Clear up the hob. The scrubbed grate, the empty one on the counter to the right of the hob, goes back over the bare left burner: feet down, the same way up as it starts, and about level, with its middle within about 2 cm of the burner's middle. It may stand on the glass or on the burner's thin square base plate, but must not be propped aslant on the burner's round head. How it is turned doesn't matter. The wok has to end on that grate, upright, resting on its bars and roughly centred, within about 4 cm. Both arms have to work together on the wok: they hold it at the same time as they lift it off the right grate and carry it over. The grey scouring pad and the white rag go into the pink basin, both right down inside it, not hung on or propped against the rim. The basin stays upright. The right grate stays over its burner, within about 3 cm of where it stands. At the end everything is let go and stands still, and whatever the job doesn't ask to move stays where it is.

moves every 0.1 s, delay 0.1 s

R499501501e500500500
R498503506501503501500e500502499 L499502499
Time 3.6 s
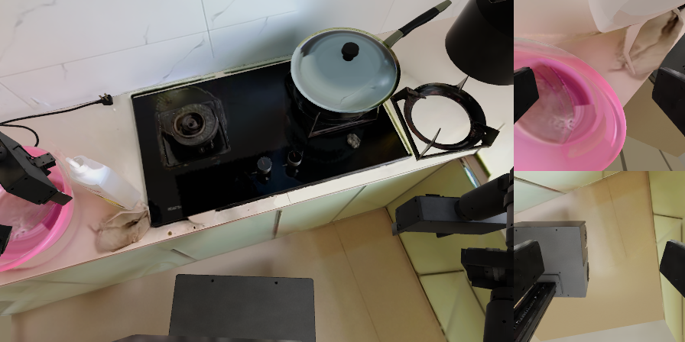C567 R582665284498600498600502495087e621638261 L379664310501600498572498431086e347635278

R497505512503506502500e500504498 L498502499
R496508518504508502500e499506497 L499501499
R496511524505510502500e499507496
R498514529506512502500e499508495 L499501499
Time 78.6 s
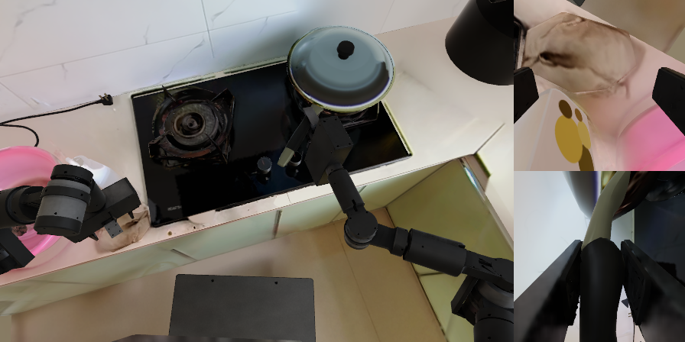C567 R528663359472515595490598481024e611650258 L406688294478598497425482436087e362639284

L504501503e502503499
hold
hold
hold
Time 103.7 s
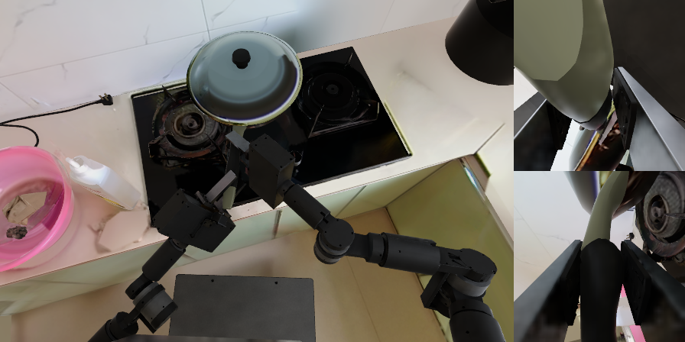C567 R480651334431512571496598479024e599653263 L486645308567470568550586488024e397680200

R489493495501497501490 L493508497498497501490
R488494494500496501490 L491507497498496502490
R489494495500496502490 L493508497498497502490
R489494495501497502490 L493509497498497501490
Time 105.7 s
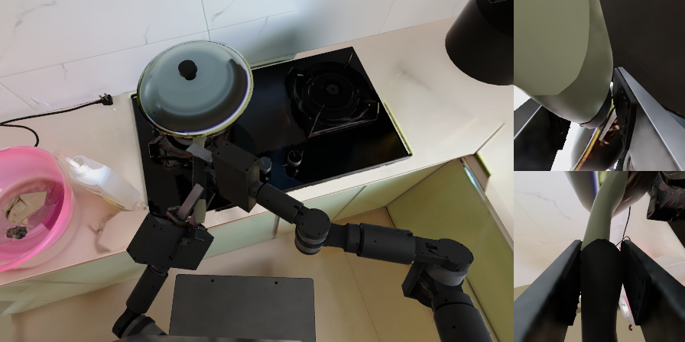C567 R459651327417512555499597477024e589652268 L470645303550472582551586498024e405668177

R494493497500498502490 L497508500
R495493497 L497508500498499501490
R496494497500498501490 L498508500
R495494497 L498508500498499501490
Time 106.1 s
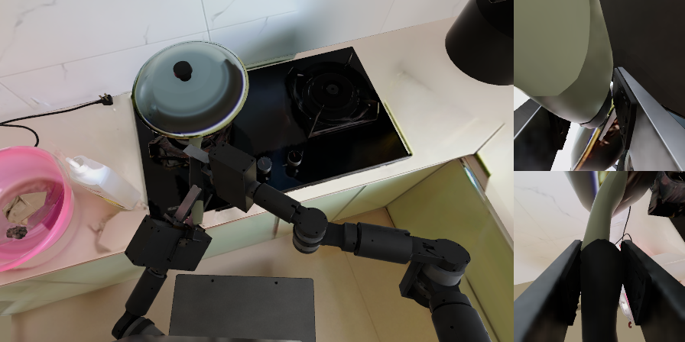C567 R458651326416512553499597477024e588652268 L469645302549472583551586499024e405667175

R495494497e496503498 L498509500
R496494497 L498509500498499501490
R496494497500498502490 L498508500
R496493497 L498508500
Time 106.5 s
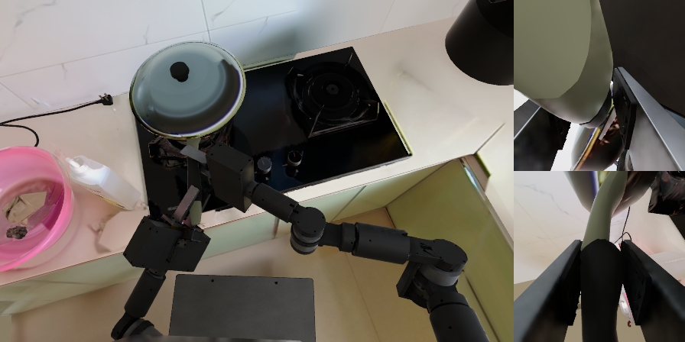C567 R457651326416512553500597477024e587652268 L468646302548473584550586499024e406666174

R497493497 L499507500498499501490
R497494497 L499507500
R496494497500498501490 L499508500
R496493498 L499508500
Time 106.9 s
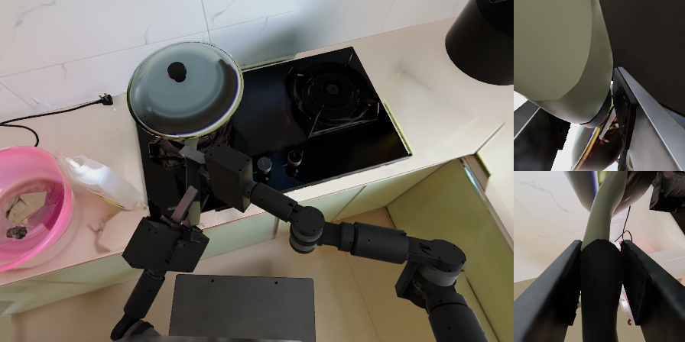C567 R456651326415512552500597477024e586652268 L467646302547473584550587500024e407665174

R497493497 L498507500499499500490
R496494497 L498507500
R496494497 L499508500
R497494497500498502490 L499508500
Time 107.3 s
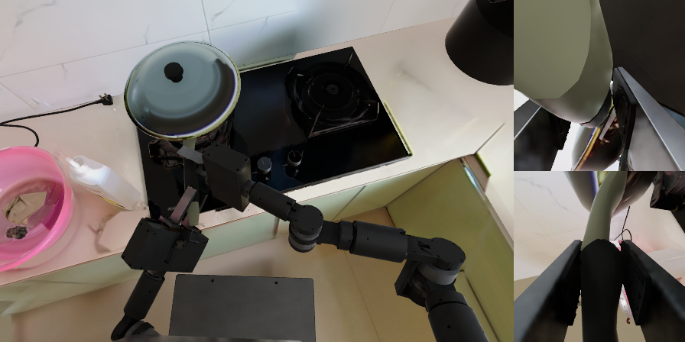C567 R455651326415512551500597478024e586652268 L466646302546472584550586501024e407665173

R497493497 L499507500498499501490
R497493497 L499507500
R498494498 L500507501e497502500
R498494498 L500507501
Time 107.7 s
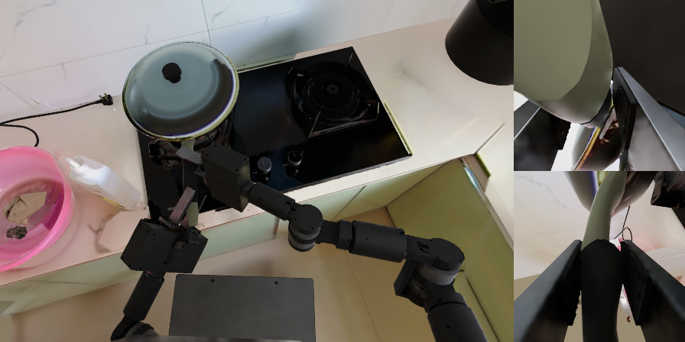C567 R454651325414512550500597478024e585652268 L466646302545473585550587501024e407664172

R499494498 L500507500
R499493498 L501507500
R499493498 L501507501
R499494498 L500507501
R498494498 L500507500
R498493497 L500507500
R499494498 L501507501
R499494498 L501507501
R499493498 L500507500
R499494498 L500507500
R498500497499499502490 L500512500497500501490
R497504497498499503490 L500518500496500502490
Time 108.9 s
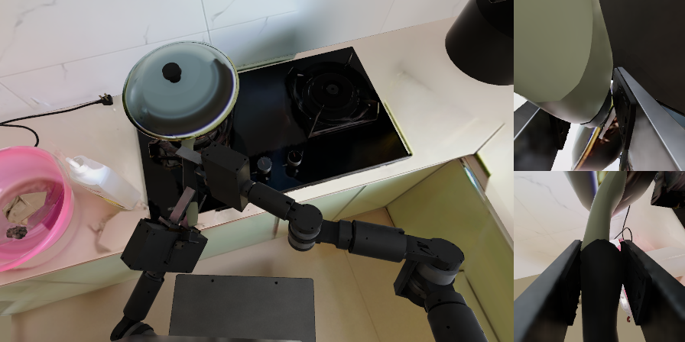C567 R454652325414511550499597477024e585654267 L466647302545474585549587501024e406665173

R497506497498500504490 L499520500496501502490
R498507497498500504490 L499519500496501502490
R498506497498499502490 L500519500497500501490
R498504497 L500517501
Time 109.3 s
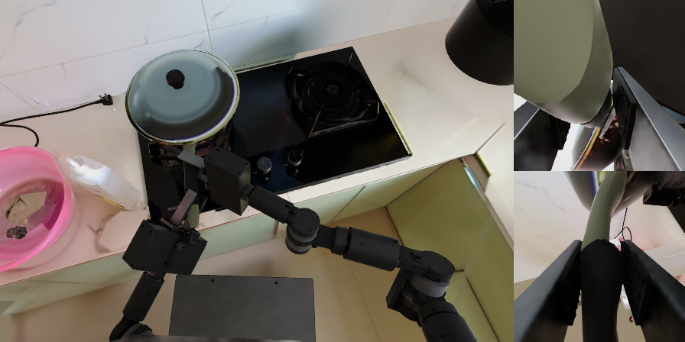C567 R454658325414511550497597474024e583659262 L466652302546477586547588498024e406665172

R498501497 L500516500
R498501497 L500515500
R498503497500499500490 L500509501499500499490
R499506498501499498490 L500504501499500497490
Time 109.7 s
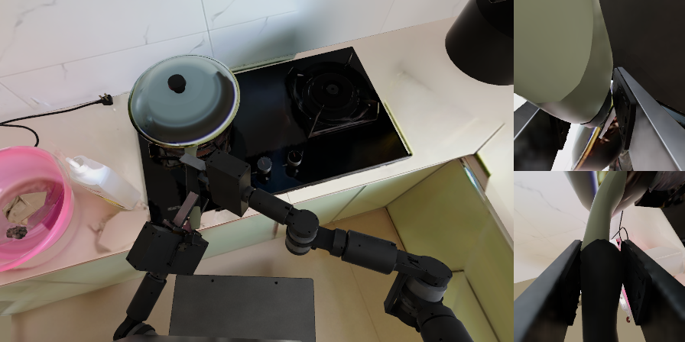C567 R454660325414511550498597475024e583660261 L466655302546477586548588498024e406665172

R499506498501499496490 L500499500498500495490
R499506498500499496490 L500496500498500494490
R499507498501499496490 L500495500499501494490e496503502
R499507499501500496490 L500494500499501494490e495504503
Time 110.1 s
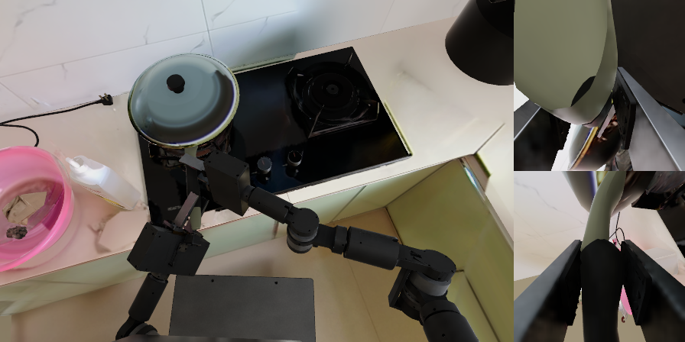C567 R454661325414514549502597476024e584657264 L465655302544476586551586497024e406665172

R500504499500500497530 L501496500499501495531
R500501499500500499530 L501499500499501497531
R500501500500500500518 L500500500500500500518
hold
